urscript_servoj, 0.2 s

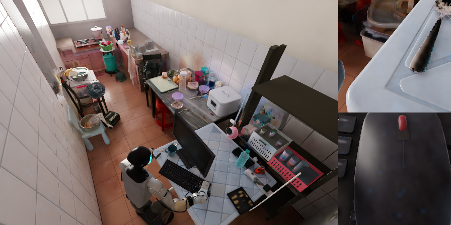R joints -16 -51 -15 30 20 28 51, 286 -360 53, 69 20 -70, 24 -97 -4, 83. L joints 0 2 5 -16 -2 14 -5, 321 149 65, 98 -4 -20, -2 -100 7, 83. Camera -290 -469 1364, 58 44 -68, 61 -79 0
servoj([-0.2872, -0.8961, -0.2660, 0.5245, 0.3462, 0.4881, 0.8867]) # right
rq_move(0) # right
servoj([-0.0021, 0.0332, 0.0916, -0.2754, -0.0350, 0.2480, -0.0791]) # left
rq_move(0) # left

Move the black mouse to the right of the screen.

servoj([-0.2863, -0.8879, -0.2567, 0.5164, 0.3394, 0.4909, 0.8735]) # right
